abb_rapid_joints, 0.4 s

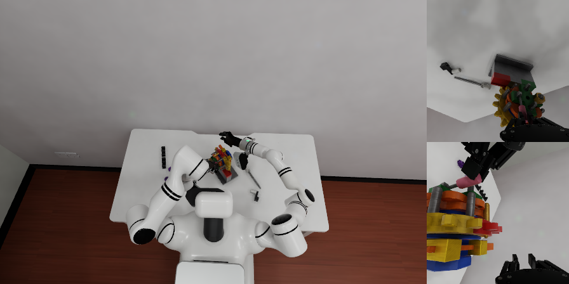R joints 38 99 74 68 93 -37 41, 526 -21 253, 55 73 -40, 32 26 91, 23. L joints -140 -99 53 -119 -158 -47 -30, 378 12 225, 54 -37 -76, 56 83 0, 11. Camera -157 -18 1373, 50 3 -87, 4 -100 -2
T_ROB_R: MoveAbsJ [37.5,98.7,74.4,67.6,93.4,-36.6,40.8], vmax, fine, tool0;
T_ROB_R: g_MoveTo 23.0;
T_ROB_L: MoveAbsJ [-139.8,-98.7,53.3,-119.4,-157.9,-47.1,-30.1], vmax, fine, tool0;
T_ROB_L: g_MoveTo 11.1;

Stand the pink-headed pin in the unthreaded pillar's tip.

T_ROB_R: g_MoveTo 23.2;
T_ROB_L: MoveAbsJ [-138.3,-99.0,53.9,-118.8,-156.3,-48.3,-29.2], vmax, fine, tool0;
T_ROB_L: g_MoveTo 0.0;
